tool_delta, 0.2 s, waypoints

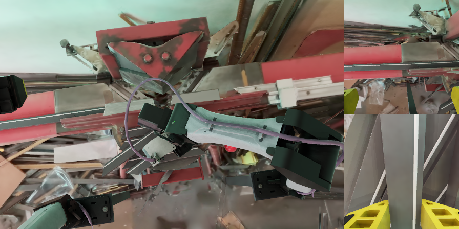R 10 792 108, -6 100 -5, -59 0 80, 27. L -356 499 165, -7 87 48, 99 1 13, 94. Camera 824, 0 97 23, 100 0 0

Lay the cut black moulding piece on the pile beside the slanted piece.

R500500500500500500473 L500500500
